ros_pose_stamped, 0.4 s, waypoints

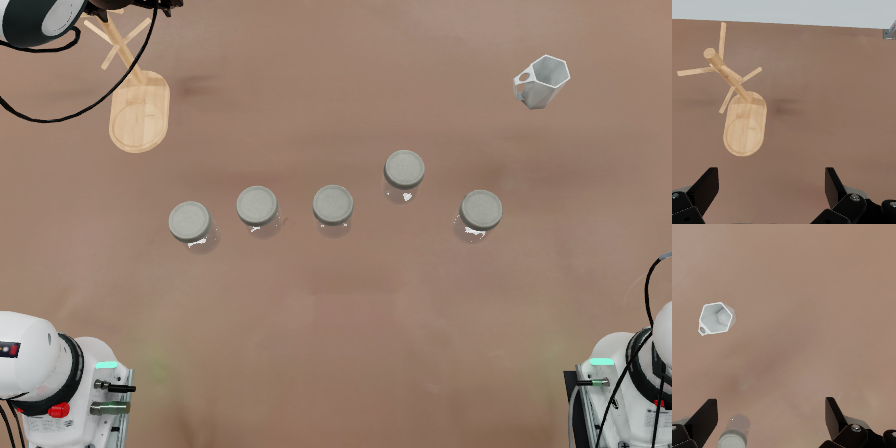R 484 -545 449, -5 -2 -100, -54 -84 5, 89. L 480 317 437, 40 10 -91, 13 -99 -6, 89. Camera -91 17 1042, 36 1 -93, -1 -100 -1
right_pose: {position: {x: 0.4837, y: -0.5448, z: 0.4489}, orientation: {x: 0.959, y: -0.283, z: -0.023, w: 0.019}}
right_gripper: {position: 0.0886}
left_pose: {position: {x: 0.4805, y: 0.3175, z: 0.4369}, orientation: {x: -0.976, y: -0.056, z: -0.206, w: 0.042}}
left_gripper: {position: 0.0886}

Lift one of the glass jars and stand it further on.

right_pose: {position: {x: 0.4119, y: -0.4878, z: 0.3816}, orientation: {x: 0.858, y: -0.513, z: -0.007, w: 0.002}}
left_pose: {position: {x: 0.4255, y: 0.1841, z: 0.3685}, orientation: {x: -0.888, y: -0.105, z: -0.443, w: 0.070}}
